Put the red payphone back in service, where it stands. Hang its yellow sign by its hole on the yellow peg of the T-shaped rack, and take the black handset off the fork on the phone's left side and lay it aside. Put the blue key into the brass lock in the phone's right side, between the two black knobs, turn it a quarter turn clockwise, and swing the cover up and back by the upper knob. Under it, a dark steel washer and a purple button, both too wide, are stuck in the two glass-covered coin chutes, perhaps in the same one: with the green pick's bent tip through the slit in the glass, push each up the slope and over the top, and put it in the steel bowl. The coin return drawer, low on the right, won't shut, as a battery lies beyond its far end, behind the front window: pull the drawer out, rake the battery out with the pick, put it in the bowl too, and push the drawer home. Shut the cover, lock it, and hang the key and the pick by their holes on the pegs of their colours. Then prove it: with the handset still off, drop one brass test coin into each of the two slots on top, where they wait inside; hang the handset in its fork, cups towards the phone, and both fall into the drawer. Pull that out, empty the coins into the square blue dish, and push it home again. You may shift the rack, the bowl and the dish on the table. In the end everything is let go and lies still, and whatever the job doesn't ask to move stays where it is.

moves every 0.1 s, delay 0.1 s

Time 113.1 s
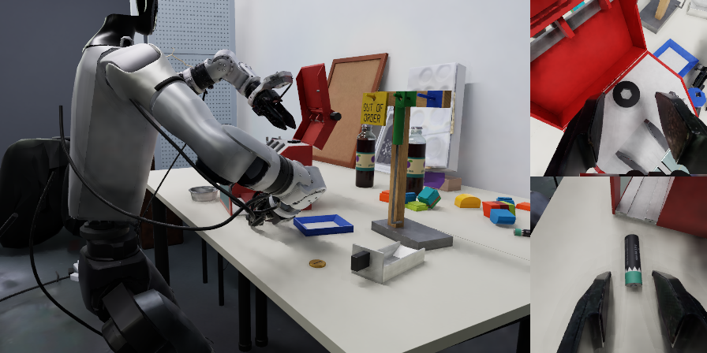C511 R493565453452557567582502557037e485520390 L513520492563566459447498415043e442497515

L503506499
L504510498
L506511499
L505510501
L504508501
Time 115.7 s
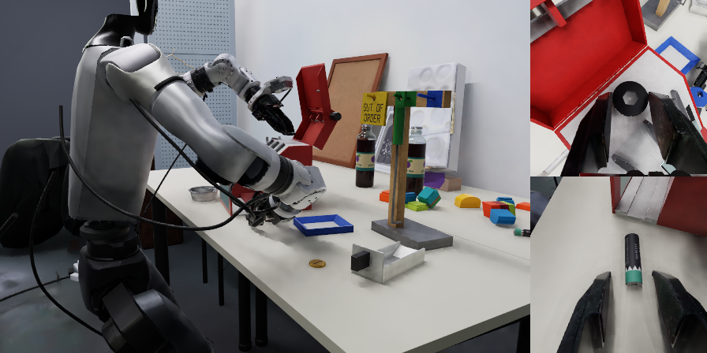C511 R493565453452557567582502557037e485520390 L511521492563566460449496414030e439500515

L436501501489489503500
L439510507490488502500
L444519515493485502500
L451519519497485500500e432500490
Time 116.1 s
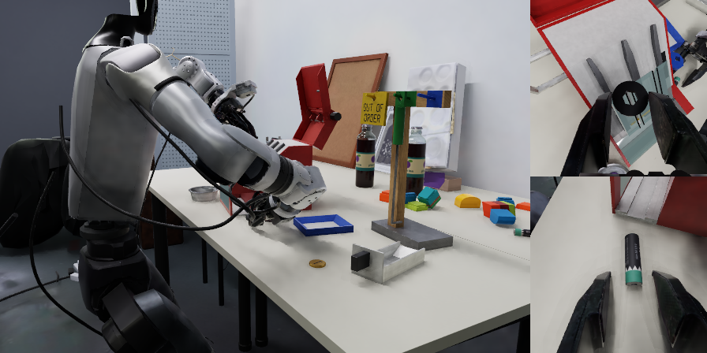C511 R493565453452557567582502557037e485520390 L488526497564567463466482408030e419504518

L456521521503486501500
L459522524507487503500
L458525524512489507500
L453533523515491513500
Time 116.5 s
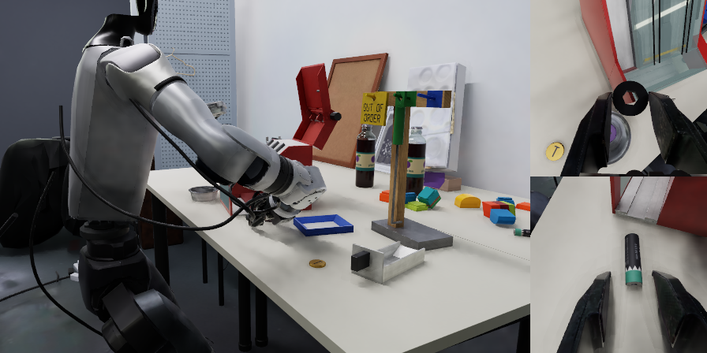C511 R493565453452557567582502557037e485520390 L470538504564573476485481403030e398506513

L455533515516496516500
L459532507516500518500
L474520503510501512500
L486511500504500507500e495492499
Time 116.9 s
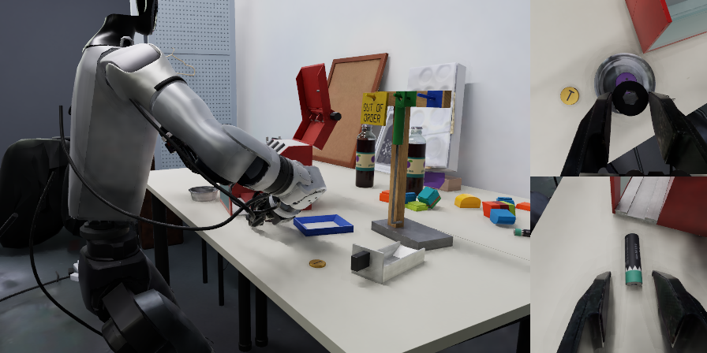C511 R493565453452557567582502557037e485520390 L456549508552585492491496400030e390507508

L493505500500499503500e497493500
L495504498
L496504499
L496503499
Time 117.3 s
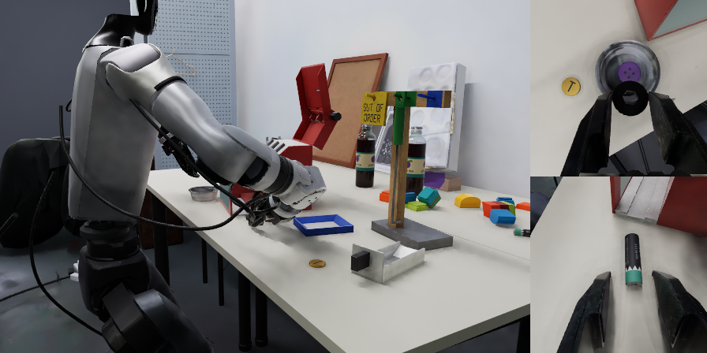C511 R493565453452557567582502557037e485520390 L454550508549587494491499400030e390505508

L496503499
L497502499
hold
hold
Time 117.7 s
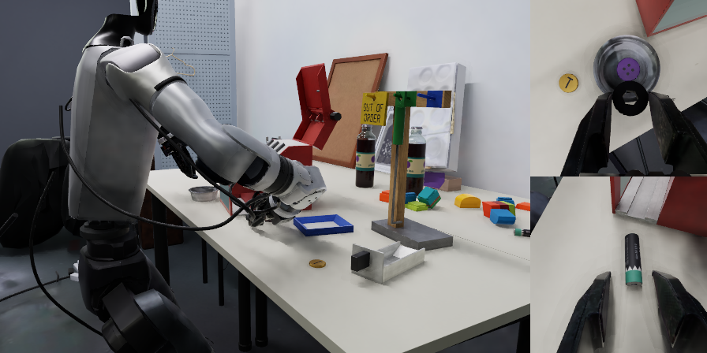C511 R493565453452557567582502557037e485520390 L453551508548587494492498400030e389505508

hold
L509505500
L516509500
L517511498500501501500
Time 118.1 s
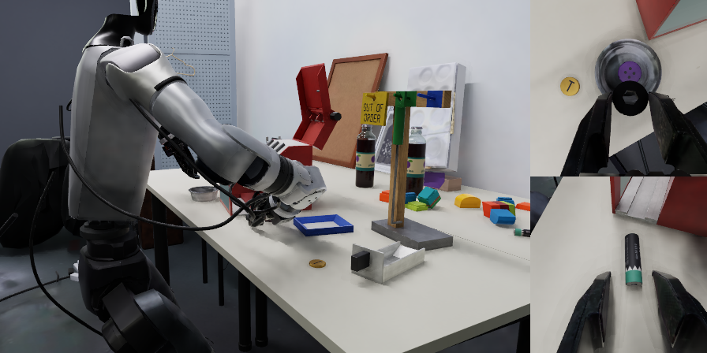C511 R493565453452557567582502557037e485520390 L455551508549587495492499400030e391505509

L510511497
L505512497
L502513498
L502511499
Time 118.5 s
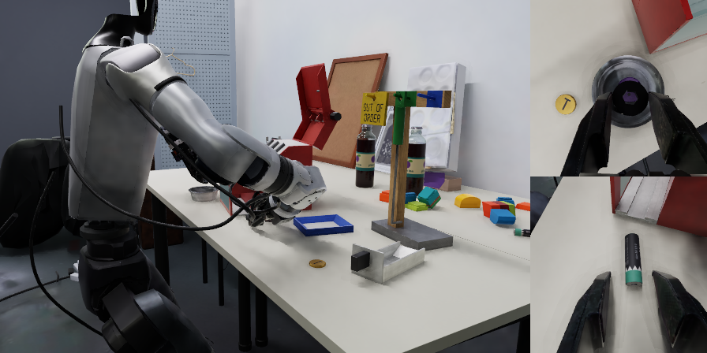C511 R493565453452557567582502557037e485520390 L459554507548588494491498400030e396507512

L503509500
L504508499
L504508500
L503508500
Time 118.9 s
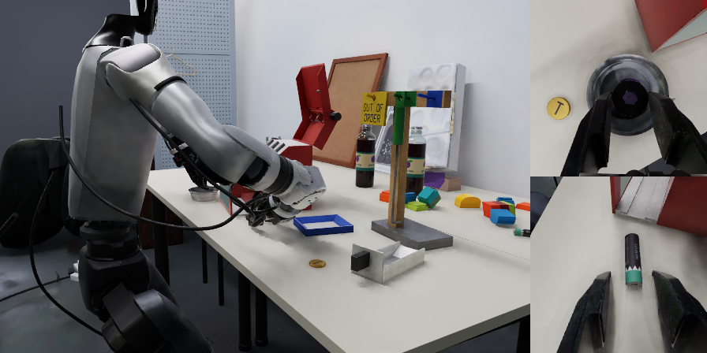C511 R493565453452557567582502557037e485520390 L460558507547588494491498400030e396508512

L502505500
L502502499
L502500499
L502499499
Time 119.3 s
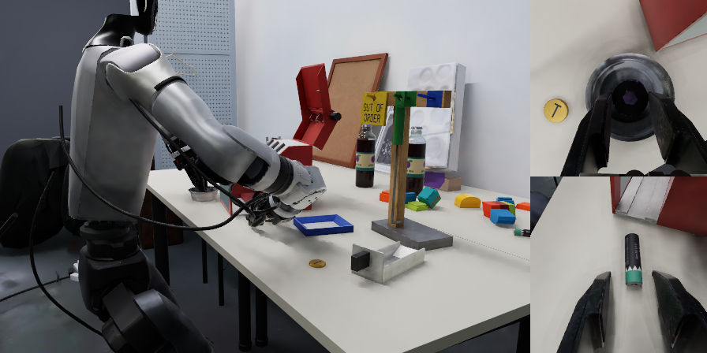C511 R493565453452557567582502557037e485520390 L460559508547588494491498400030e397509512

L502499499
L502499499
hold
hold
hold
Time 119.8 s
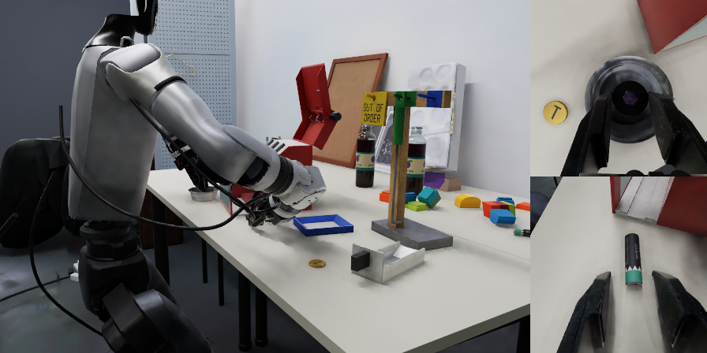C511 R493565453452557567582502557037e485520390 L461559507548588494491498400030e397509512

hold
L500500500500500500514
L500500500500500500510
hold
hold
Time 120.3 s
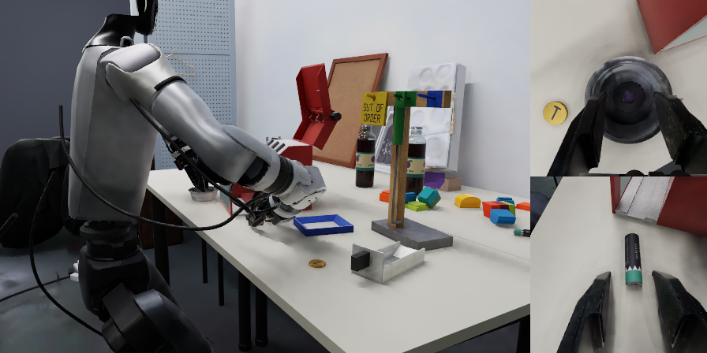C511 R493565453452557567582502557037e485520390 L461559507548588494491498400041e397509512

hold
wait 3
L496484501
L492468501
L494472500
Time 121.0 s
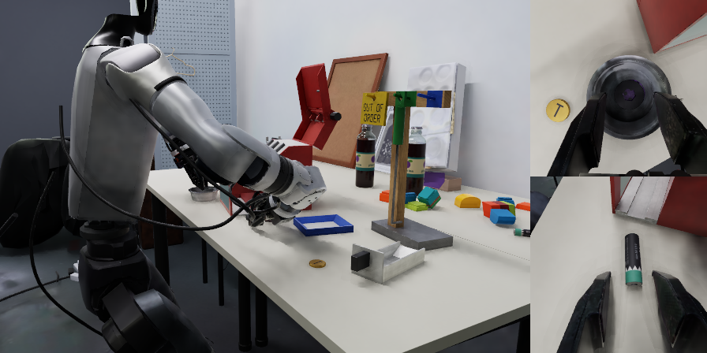C511 R493565453452557567582502557037e485520390 L460557508547588494491498400040e397508512

L499485499
L500496500
hold
hold
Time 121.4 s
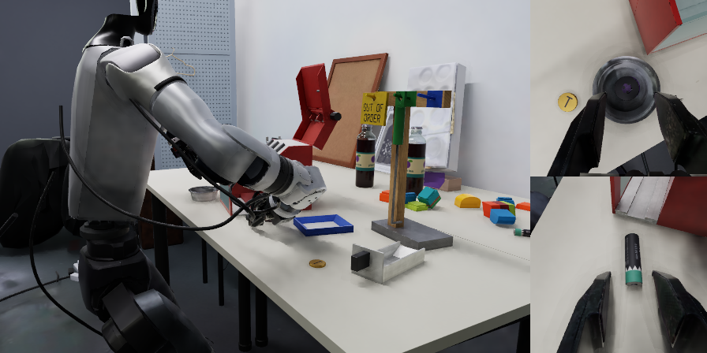C511 R493565453452557567582502557037e485520390 L459551507548587494491498400040e395505512

hold
hold
R500500500500500500463 L511480485493508492493
R500500500500500500463 L523461469487517484493
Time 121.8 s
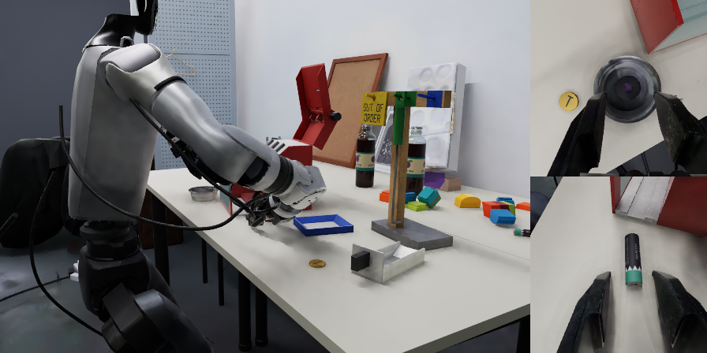C511 R493565453452557567582502557029e485520390 L459551507549587493490497401039e396505512

R500500500500500500478 L532449459485526478500
R500500500500500500487 L534449457486530477500
R498481499500500500487 L532455457489533480500
R495462498500501500487 L530463456491535483500
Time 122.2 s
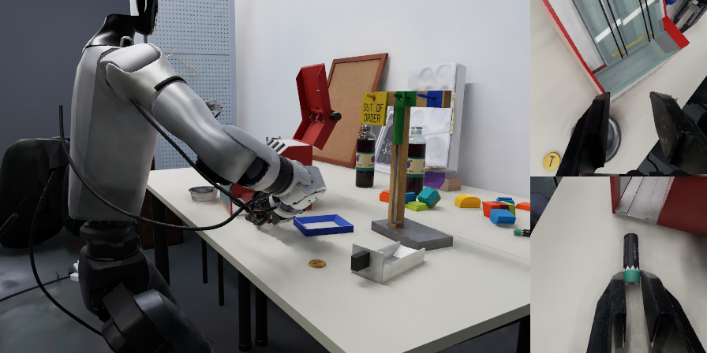C511 R493565453452557567582502557014e485519388 L470533493561569461458487410034e399504514

R483444499504502502490 L528474458495536487500
R471438501507502504490 L525483459498536490500
R475434512511504507490 L519494465501531495500
R485431522515506509490 L515500472503527498500
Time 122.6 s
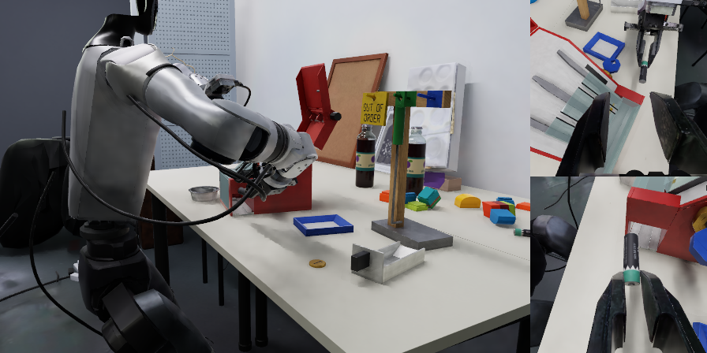C511 R488547451454555570584502554014e484510380 L481520477549554432421496439034e414503518

R500441529516508510490 L509504486503515500500
R510451530515508509490 L504504496502506501500
R510472520510506506490 L501503500
R507487508505504503490
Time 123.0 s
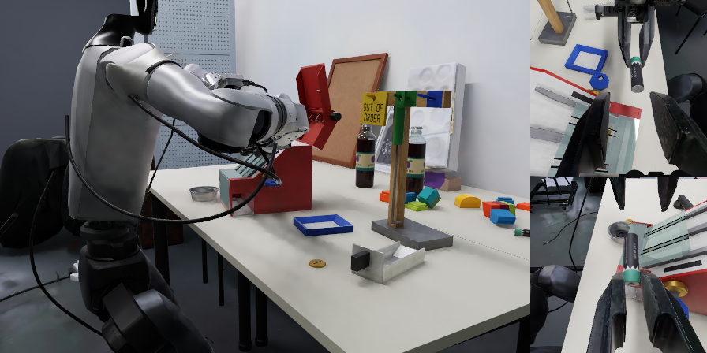C511 R487530460455539580587502549014e485507380 L484521471537556426411498454034e423504519

R504495502 L502498500
R503497501 L502497500
R503497501 L502498500
R503497501 L501499499
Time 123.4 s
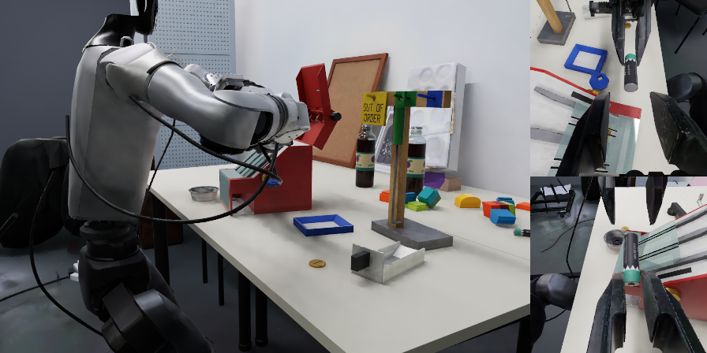C511 R488527461456535583589503546014e486508380 L484521471536556425411498455034e424504519

R502498501
R501498501
hold
hold
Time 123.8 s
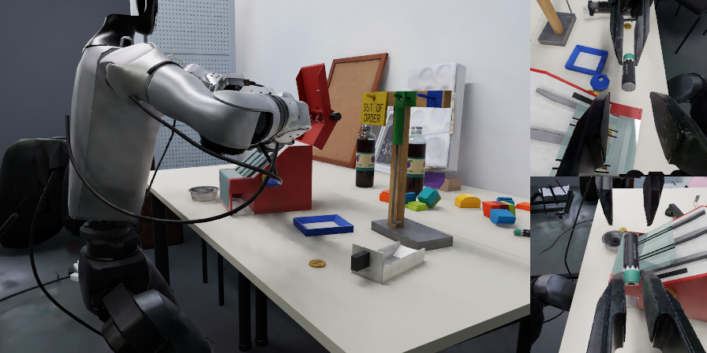C511 R489527462457534583589503545014e486508381 L484521471537556425411498455034e424504519

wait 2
L503503495499503501500
L505505491498505501500
L505506492498505501500
L503507494
L502506493
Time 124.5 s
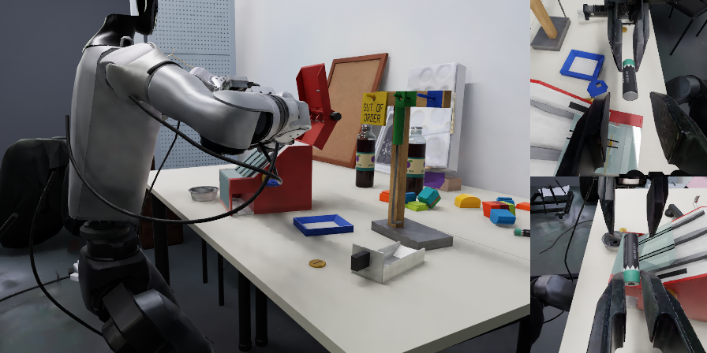C511 R489527462457534583589503545014e486508381 L486522469533554423409497459034e427506518

L503505493
L503505494
L502505494
L502505494
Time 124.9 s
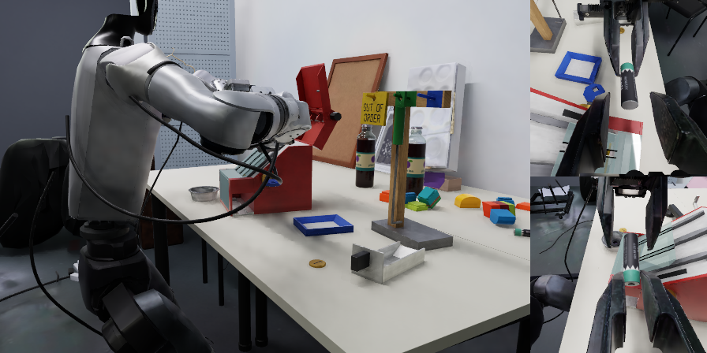C511 R489527462457534583589502545014e486508381 L486524466532553422408496460034e429508517

L501503495
L500502497
hold
hold
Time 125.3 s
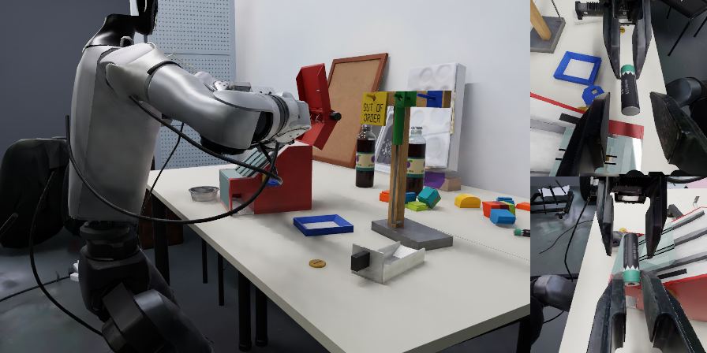C511 R489527462457534583589502545014e486508381 L487525465532554422409495460034e430508517

hold
L499500499501500500466
L500500499501500500466
L500500500500500500481
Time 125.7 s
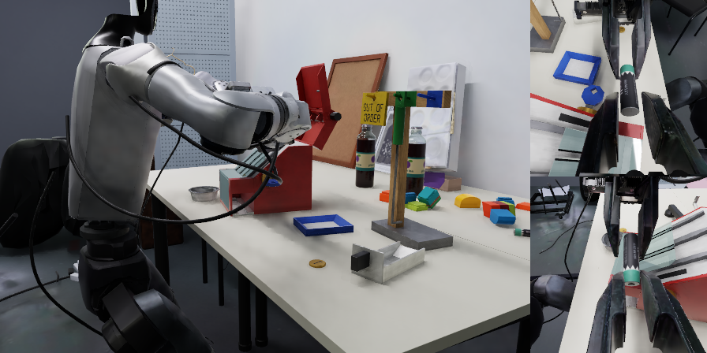C511 R489527462457534583589502545014e486508381 L487525465532554422409496460019e430508517

L499500499500501500487
L500500499500501500487
L500500500500501500487
hold
hold
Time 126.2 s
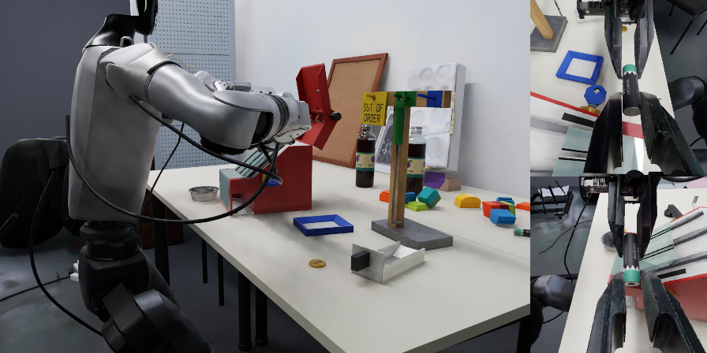C511 R489527462457534584589502545014e486508381 L487525465533555423409497459014e430508517

hold
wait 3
R500500500500500500519
R500500500500500500519
R500500500500500500514
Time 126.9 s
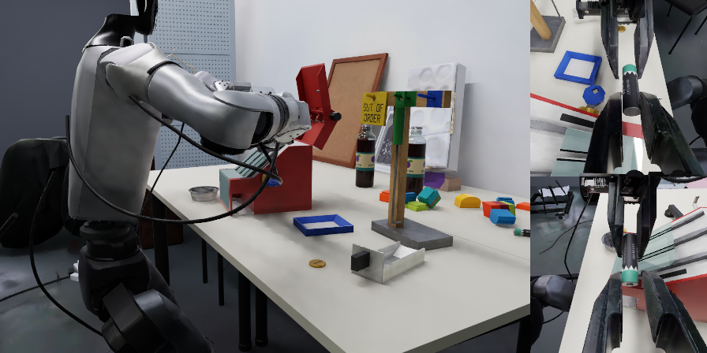C511 R489527462457534583589502545024e486508381 L487525465531555422408496460014e430508517

hold
hold
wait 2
R508495484
R517489468
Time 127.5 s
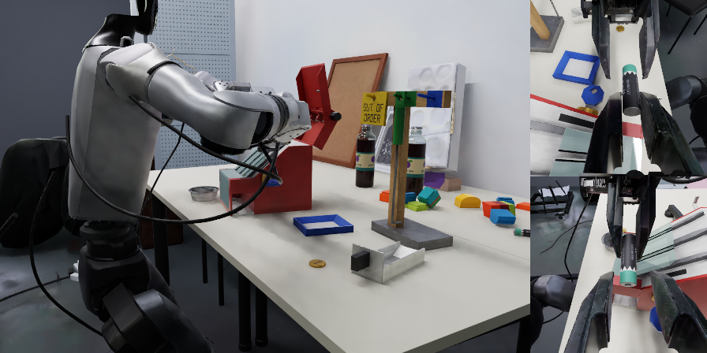C511 R489527462457534583589502545031e486508381 L487525465531555422408496461013e430508517

R530498455501510501500 L484499509499495500490
R538509452503519502500 L467499519498491500490
R542517450503526502500 L456506528499485501490
R545517451502528501500 L457508531500483499490
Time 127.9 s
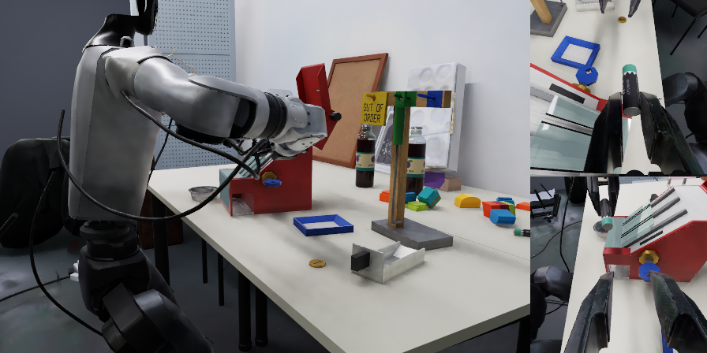C511 R499529445469533589595505531031e479503372 L479528471537555425413492451013e418507517

R543518448500530500500 L464511538505483498490
R541520445498532501500 L473508545511485497490
R537521441496533501500 L481509554518490498490
R534521439495534501500e479496489 L481515559520493503490
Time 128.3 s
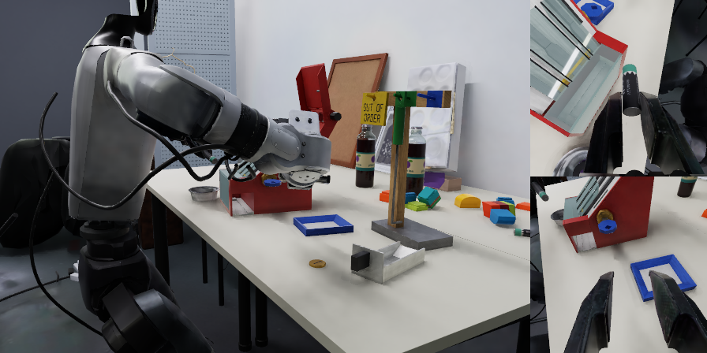C511 R511538426501534594599509495031e470501366 L464536485549561438427490432013e395500513

R529521436492534501500e479494490 L481521561520498508490
R526521434490534501500 L477526561519502513490
R522521433488533502500 L478525554516506514490
R519522432487534502500 L477524547513508515490
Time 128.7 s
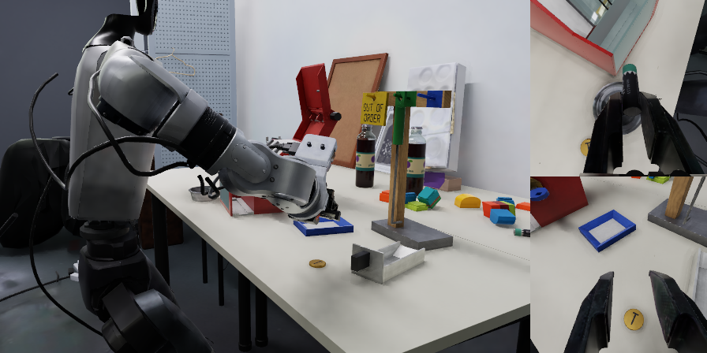C511 R519546406533543584591511459031e464500362 L459541503547575454429500429013e392498511

R514521437486531503500 L484517528507506510490
R510519442487527503500 L488511512503502507490
R506512463491516502500 L492507502500500504490
R502507480495508501500 L495504501
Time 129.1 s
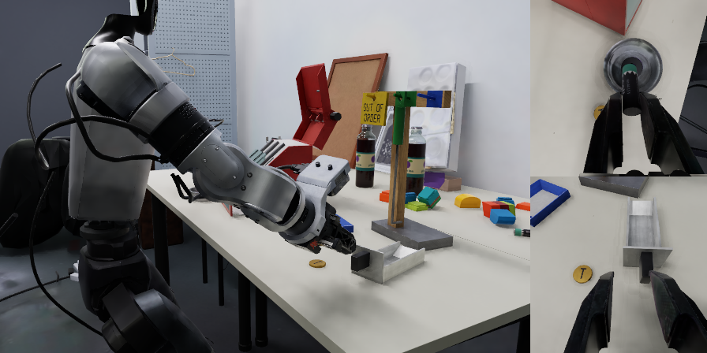C511 R524553385560555558568503426031e460497361 L455546515535584460424500434013e395495513

R498505490497503502500 L496503501
R497505492498502502500 L496502501
R496505493498502502500 L497502501
R497505493498501502500 L498501501
